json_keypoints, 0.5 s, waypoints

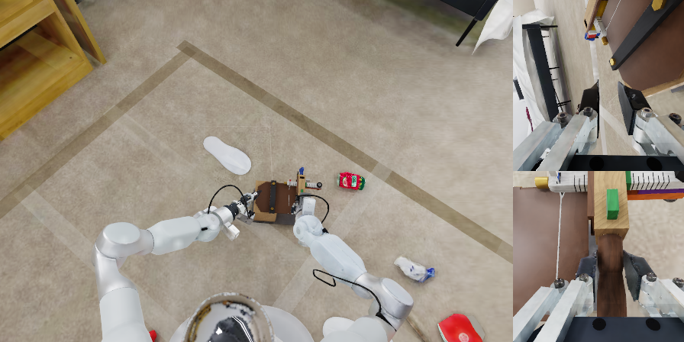R 592 -251 123, 62 -6 -78, -11 -99 -1, 24. L 603 -68 203, 62 -65 -43, -26 35 -90, 19. Camera 80 -30 1531, 43 -2 -90, -1 -100 2
{"right": {"points": [517.3, -243.9, 217.0, 594.3, -229.1, 123.6, 589.7, -272.5, 123.1]}, "left": {"points": [528.3, 9.9, 255.0, 598.1, -61.7, 185.9, 608.0, -75.3, 220.8]}}

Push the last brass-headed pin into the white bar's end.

{"right": {"points": [509.2, -243.3, 216.8, 584.8, -240.4, 123.1, 582.6, -260.3, 122.9]}, "left": {"points": [528.5, 10.0, 254.9, 598.3, -61.7, 185.9, 608.2, -75.1, 220.6]}}
